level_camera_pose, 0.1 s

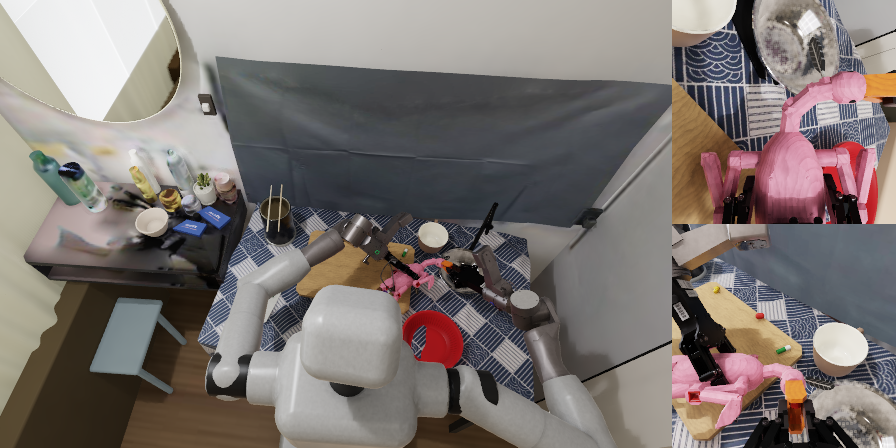R 351 1071 561, -48 51 71, 83 0 56, 14. L 234 1136 573, 70 69 -20, 44 -63 -64, 62. Camera 1243, 0 83 56, 100 0 0
R588768390452551571583500556014 L558784393570569480544437436062

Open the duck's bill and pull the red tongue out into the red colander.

R587768391452551571583500556015 L558784393570569480544437436021
